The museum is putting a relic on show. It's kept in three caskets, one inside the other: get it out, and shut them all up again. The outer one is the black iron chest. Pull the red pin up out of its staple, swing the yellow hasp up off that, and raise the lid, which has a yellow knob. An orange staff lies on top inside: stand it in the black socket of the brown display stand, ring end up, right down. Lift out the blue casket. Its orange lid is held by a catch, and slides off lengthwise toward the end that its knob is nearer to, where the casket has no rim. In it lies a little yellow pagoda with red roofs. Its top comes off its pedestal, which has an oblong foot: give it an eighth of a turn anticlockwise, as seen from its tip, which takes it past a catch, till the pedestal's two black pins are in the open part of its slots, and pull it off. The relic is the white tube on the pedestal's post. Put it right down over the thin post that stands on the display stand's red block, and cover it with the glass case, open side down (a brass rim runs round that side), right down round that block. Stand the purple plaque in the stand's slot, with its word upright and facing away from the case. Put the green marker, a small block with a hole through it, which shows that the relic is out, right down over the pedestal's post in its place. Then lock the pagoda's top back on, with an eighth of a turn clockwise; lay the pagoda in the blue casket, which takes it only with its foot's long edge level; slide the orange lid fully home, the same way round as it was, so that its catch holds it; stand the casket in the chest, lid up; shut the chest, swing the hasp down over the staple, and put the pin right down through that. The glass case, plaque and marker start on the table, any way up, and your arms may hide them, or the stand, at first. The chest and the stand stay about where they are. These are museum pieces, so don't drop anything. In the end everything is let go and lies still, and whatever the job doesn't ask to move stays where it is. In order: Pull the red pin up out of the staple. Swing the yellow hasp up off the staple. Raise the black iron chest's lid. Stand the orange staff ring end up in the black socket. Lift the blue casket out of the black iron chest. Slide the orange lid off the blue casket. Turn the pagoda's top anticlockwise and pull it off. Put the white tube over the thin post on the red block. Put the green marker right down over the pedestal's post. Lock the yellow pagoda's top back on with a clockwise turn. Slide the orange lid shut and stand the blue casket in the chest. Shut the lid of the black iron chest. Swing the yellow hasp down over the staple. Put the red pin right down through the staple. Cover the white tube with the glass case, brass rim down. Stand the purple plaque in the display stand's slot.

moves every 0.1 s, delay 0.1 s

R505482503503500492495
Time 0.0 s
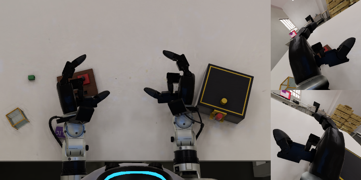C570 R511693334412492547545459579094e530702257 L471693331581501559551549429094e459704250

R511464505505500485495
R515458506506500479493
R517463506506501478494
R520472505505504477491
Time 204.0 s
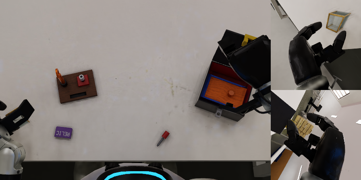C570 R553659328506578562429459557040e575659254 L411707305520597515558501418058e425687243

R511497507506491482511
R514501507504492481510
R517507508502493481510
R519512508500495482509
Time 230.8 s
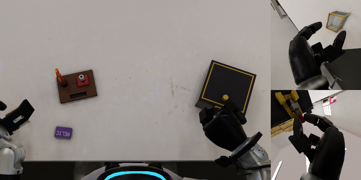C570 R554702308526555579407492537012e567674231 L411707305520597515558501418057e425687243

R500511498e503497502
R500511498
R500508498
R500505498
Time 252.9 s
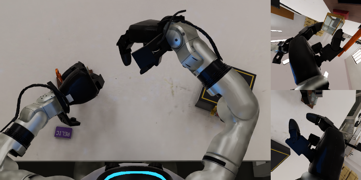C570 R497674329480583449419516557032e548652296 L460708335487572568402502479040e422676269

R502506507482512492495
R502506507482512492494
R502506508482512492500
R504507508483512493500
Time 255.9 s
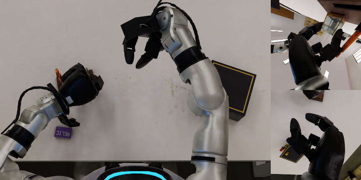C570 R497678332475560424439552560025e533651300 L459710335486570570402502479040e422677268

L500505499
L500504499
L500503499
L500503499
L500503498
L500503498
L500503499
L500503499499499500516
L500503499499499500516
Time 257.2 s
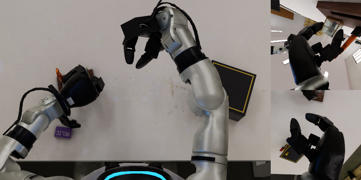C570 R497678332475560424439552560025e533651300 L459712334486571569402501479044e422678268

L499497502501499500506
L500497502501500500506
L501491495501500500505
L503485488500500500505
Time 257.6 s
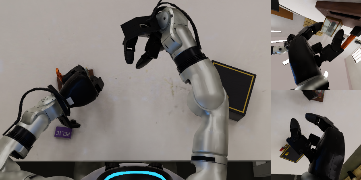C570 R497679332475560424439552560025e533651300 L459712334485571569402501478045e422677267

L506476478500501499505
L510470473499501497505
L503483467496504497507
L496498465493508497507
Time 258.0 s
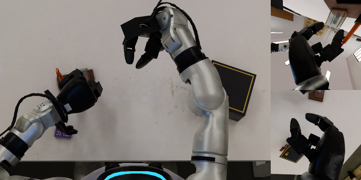C570 R497679332475560424439552560025e533651300 L459704327484570569402498479045e418672263

L492507470492508497507
L492508470492509497509
L490510467491510497508
L490510470491509498507
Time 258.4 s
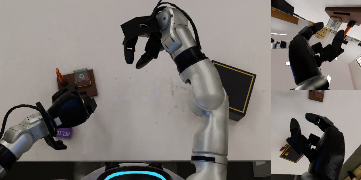C570 R497679332475560424439552560025e533651300 L455706316490575565401497489048e415665256

L490510471491509498509
L490510470491508498508
L488512470492507499507
L492507482495505499506
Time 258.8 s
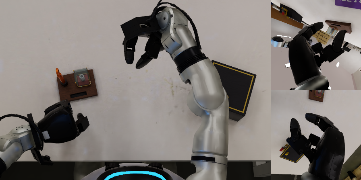C570 R497679332475560424439552560025e533651300 L451709305498582558400497500050e414658252

L493507486496504500506
L491509484495504501506
L490510482495504501506
L491509485496503501506
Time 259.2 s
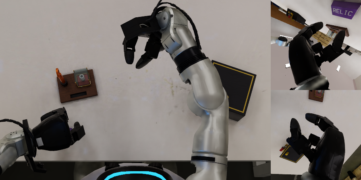C570 R497679332475560424439552560025e533651300 L449710300502584555400499506051e414655251

L493508487496502501506
L494508488496502501505
L493507489496502501505
L493507489496502501505
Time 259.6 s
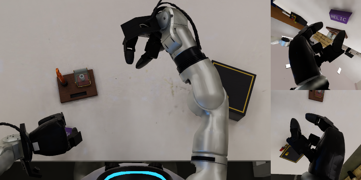C570 R497679332475560424439552560025e533651300 L447711297504585553400499509052e415653250

L493508488496502502505
L494507490497501501505
L495506492497500501505
L496505494497499501505
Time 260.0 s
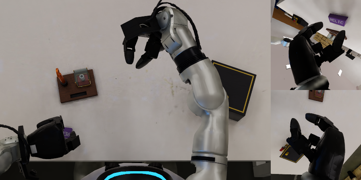C570 R497679332475560424439552560025e533651300 L446712295505586551401499512052e415652250

L496505495497499501505
L497505495497499501505
L497505495497499501505
L497505495498500501505
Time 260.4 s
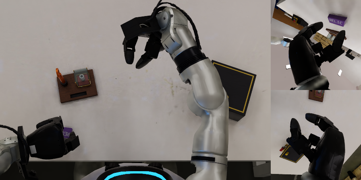C570 R497679332475560424439552560025e533651300 L446712295504586551401498511052e415652250

L498503497499500501505
L499502499499500501505
L500500500500500500505
L500500500500500500505
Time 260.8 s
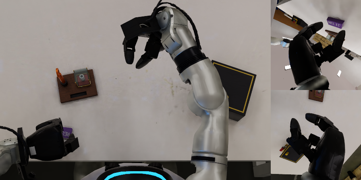C570 R497679332475560424439552560025e533651300 L445713294504587549401498511052e415652250

L500500500500500500505
L500500500500500500505
L501505504500500500505
L501508507500501500505
L500510508500501500505
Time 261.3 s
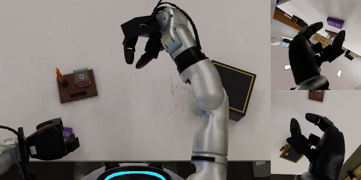C570 R497679332475560424439552560025e533651300 L446714295504587550401499511052e415653250

L498510505500501501505
L498509503500500501505
L499507503500500501505
L500507503500500500505
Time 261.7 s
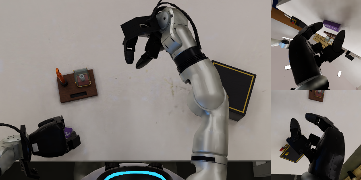C570 R497679332475560424439552560025e533651300 L446717297504587550401498512052e414659251

L500507504500500500505
L500507503500500501505
L499506501499500501494
L499505499498499502494
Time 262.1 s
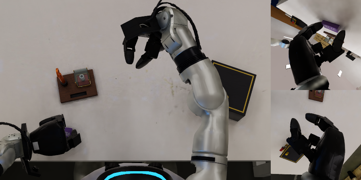C570 R497679332475560424439552560025e533651300 L446718298506586551401500513052e414661251

L499505499498499502488
L499505498498499502488
L498505498498499502488
L497505498498499502488
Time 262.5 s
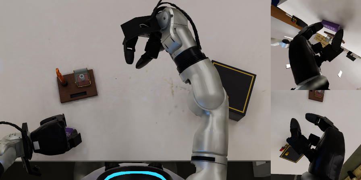C570 R497679332475560424439552560025e533651300 L447718298508586551401501514044e414661251

L497505498498499503488
L497505498498499503488
L497505498498499502494
L497505498498499503494
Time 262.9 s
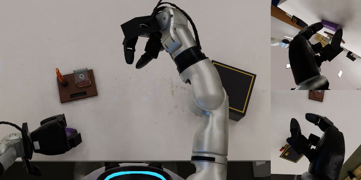C570 R497679332475560424439552560025e533651300 L447718298508586551401501514042e414661251

L497505498498499503494
L497505498498499503504
L497505498499498503500
L497505498499498503500
L496505498498498503500
L496505498498499503500
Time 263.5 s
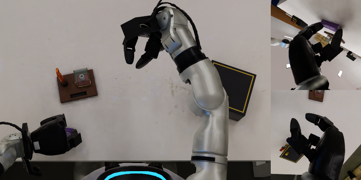C570 R497679332475560424439552560025e533651300 L447718298508586551401501513042e414661251

L496505498498499503500
L497505498498499503500
R498506492 L497493498498499503500
R495512485 L497481498498499503500
R495511485 L508473502501500505500
R494505491 L524467509506502504500
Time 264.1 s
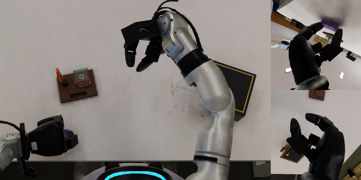C570 R497681330476561425441552561025e537651300 L444716297501587550401493514042e414657251

R497501497 L534471513510505508500
L537475514511506511500
L528484509507504507500
L526486508506504509500
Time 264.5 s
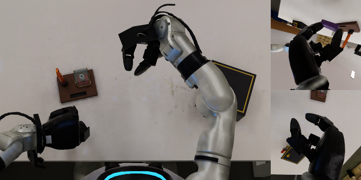C570 R496681329476561425440552561025e538652299 L454706302494580560404479518042e415654254

L528485510508505511500
L525487507506505507500
L523489504505504510500
L527488506506504512500
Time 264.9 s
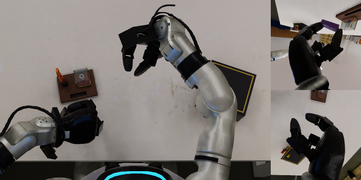C570 R496682329476561424440552561025e538652299 L462702307488571569409464520042e415659259

L525488504504505508500
L522492502503505511500
L525489506505505513500
L524490504504506509500
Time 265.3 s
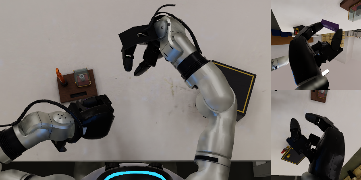C570 R496682329476560424440552561025e538652299 L471696311483561577416450521042e419664270

L520493504504504511500
L524489508506504513500
L523489506505505510500
L517493505504503511500
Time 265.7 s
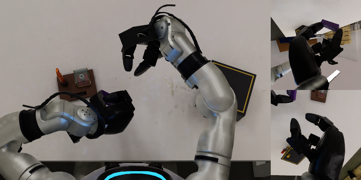C570 R496682329476560424440552561025e538652299 L481692314482551584425437521042e427664283

L517492506504504511500
L523488507505506510500
L512493505502502507500
L510495503502502505500
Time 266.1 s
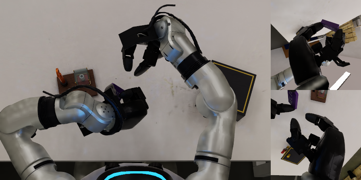C570 R496682329476560424440552561025e538652299 L487689317480542589435427520042e435662291

L511494503502502505500
L513492503503503505500
L510493503502502504500
L509494502502502503500
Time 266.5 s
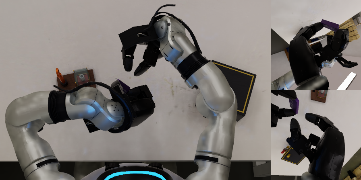C570 R496682329476560424440552561025e538652299 L490687319479537591440422518042e440659294

L509494501501502503500
L510493501501502503500
L509493502501502503500
L507495501
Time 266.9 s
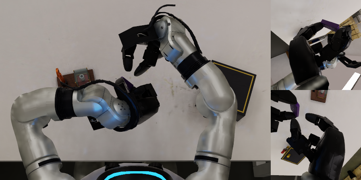C570 R496682329476560424440552561025e538652299 L492686320479534592444419517042e443658296

L505496500
L504496498
L504496498
L503496498
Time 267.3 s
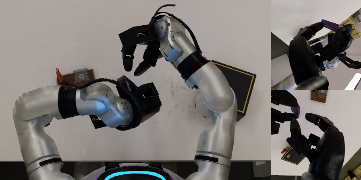C570 R496682329476560424440552561025e538652299 L493686321479533592445418516042e445657297

L504496498
L503497498
L502497499
hold
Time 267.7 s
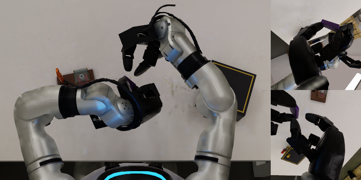C570 R496682329476560424440552561025e538652299 L494685320480533592445418517042e445657297

hold
hold
hold
R499504496499500499500
R498506492
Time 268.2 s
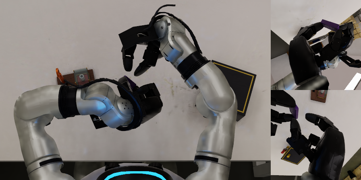C570 R496682329476560424440552561025e538652299 L494685320480533592445418518042e445657297

R497507490
R496506491
R497504494
R498504495
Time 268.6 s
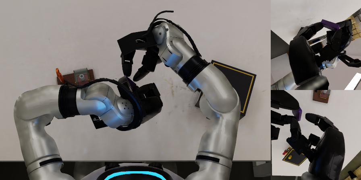C570 R495684326476560424440553560025e540653299 L494685320480533592445418517042e445657297

R498504495
R497505494
R497504493
R498502495
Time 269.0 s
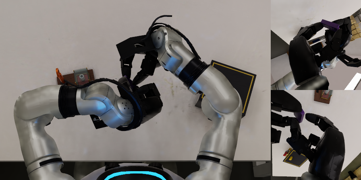C570 R495686324476560424441553560025e541654299 L494685320480533592445418517042e445657297

R498500498500499500477
R499500500500500500477
R499500500500500500487
hold
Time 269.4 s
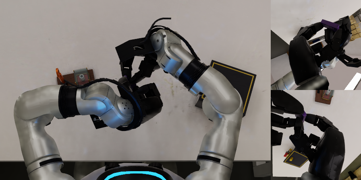C570 R494686323476560423440553560007e542655299 L494685320480533592445418517042e445657297

hold
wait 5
L500501500500500500522
L500501500500500500522
L500500500501500500514
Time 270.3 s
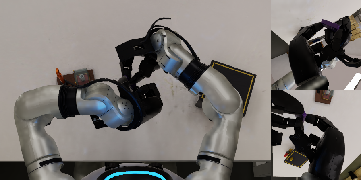C570 R494686323476560423441553560007e541655299 L494685320480533592445418517045e445657297

L500500500500500500510
L500501501500500500508
L500501501500500500507
L500500500501500500506
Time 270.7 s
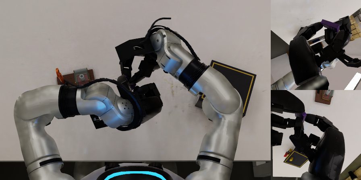C570 R494686323476560423441553560007e541655299 L494685320480533592445418517051e445657297

L499500501501500500506
L502496487500500500506
L505491475500500500505
R500499500500503506498 L504490473496498492505
R500498500499507513498 L501491479494496485505
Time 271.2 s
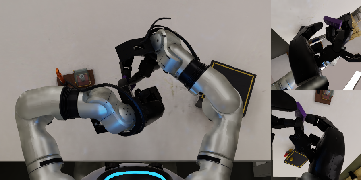C570 R494686323476560424440553560007e542655298 L495683316480532592444419516052e445656297

R499496499498509518498 L499491488493494480505
R498494499498510519498 L500490491494495479505
R498493499499510520498 L499490494494495479505
R498493499499510520498 L499490495494495479505
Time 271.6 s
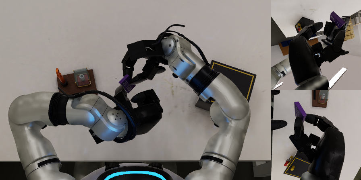C570 R495686323457552426438543566007e547660296 L494680312481543588427434517052e441659295

R498493499499509520498 L499489497495494478505
R497492499499509520498 L499489498496494478505
R497491499499509520498 L499488500497494478505
R498491499499510520498 L498487501497494479505
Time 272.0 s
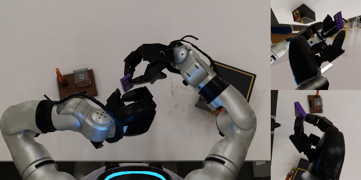C570 R494685323437537432439531573007e552666292 L493678310487555583412456515052e435664291

R498491499499510520498 L497488502497494479505
R499491498499509520498 L497489502497494479505e492522485
R499491498500509520498 L497489503498494478505e494524485
R499491499500510520498 L497489503498493479505
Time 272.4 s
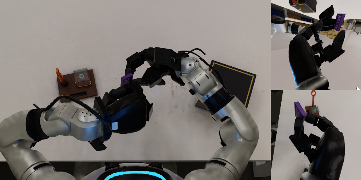C570 R494684322423520440443520580007e555673287 L492676310496563578402481511052e431670285

R499491499500510520498 L495489504498493479505
R498491499500509520498 L496490504497493479505
R498491498500509520498 L496491504497493479505
R499491498499509520498 L496491504497493480505
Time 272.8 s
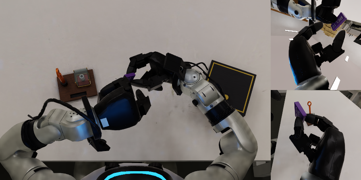C570 R494683323413501451451510587007e556680281 L491674311506568573400506502052e429678279

R499492497499509521498 L496492503497493480505
R499492498499510521498 L496493503497494479505e506523483
R499492498500510520498 L497494504497494479505e509524483
R500492498500510519498 L496495505497493480505
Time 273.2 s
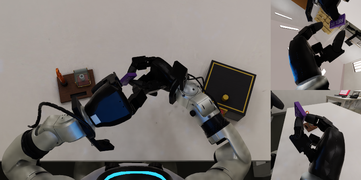C570 R493682322410479462461502592007e554687276 L490672312518569570405532493052e430685273

R500494497500506513498 L496496506497493481505
R500495497500502507498 L497498505496493481505
R499497497 L499499506496493481505
R499498496 L500501507496494482505
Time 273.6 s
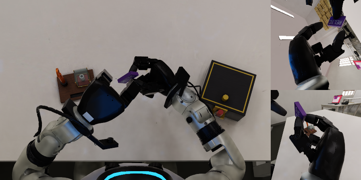C570 R494681323411467469469497595007e552691273 L489671314530567568417553483052e434692268

R499498496 L500501505498496488505
R498499496 L501502502499498495505
R499499497 L502501499500500499505e505504498
R499500498 L502501498500500500505
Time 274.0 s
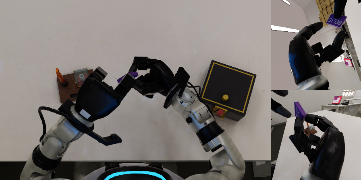C570 R494680322411466469468497595007e552691273 L488671316536565567427564477052e437695265

R499500498 L502501497501500501505
L501502497501500501505
L502501497501501501505
L502499498501501500505
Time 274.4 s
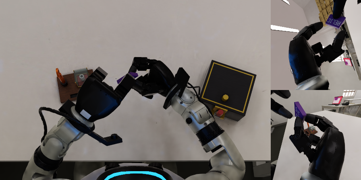C570 R493680322412466468468496595007e552691273 L488672316535565568427564476052e438696264

L502499498501501500505
L501499499500501500505
L501499499500500500505
L501500500500500500505
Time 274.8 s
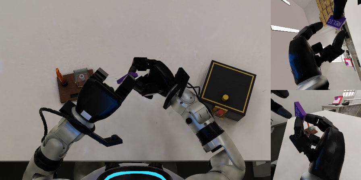C570 R493680322412466468468497595007e552691273 L489672316535565568426564477052e438696264

L500500500500500500505
L499500501500500500505
L499500501500500500505
L500500500500500500505
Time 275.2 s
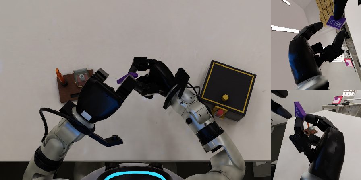C570 R493680322412466468468497595007e552691273 L489672315535564568426564478052e438696264

L500500500500500500505
L500500500500500500505
L502503505499500499505
L504505509499501499505
L505506510499501499505
L504506508499501499505
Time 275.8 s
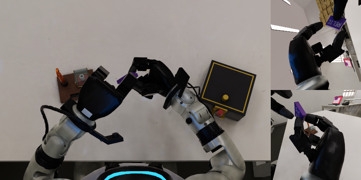C570 R493680322412466468468497595007e552691272 L490672317536565567427565478052e438696265

L504506507500500499505
L504505506500500500505
L504505506501500500505
L504505506501500500505
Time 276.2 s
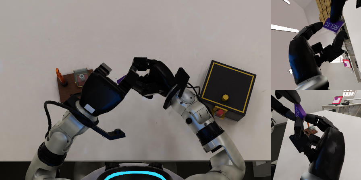C570 R493680322412466468468497595007e552691272 L491674320537565566428565477052e439696266

L502504504501500500460
L501502501500500501460
L501500500500500501460
L501500500500500501460
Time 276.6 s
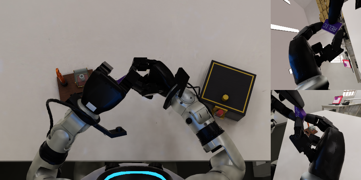C570 R493680322411466469468497595007e552691272 L491675321538564567428565477045e440696266

L501500499500500501460
L501500499500500500460
hold
hold
hold
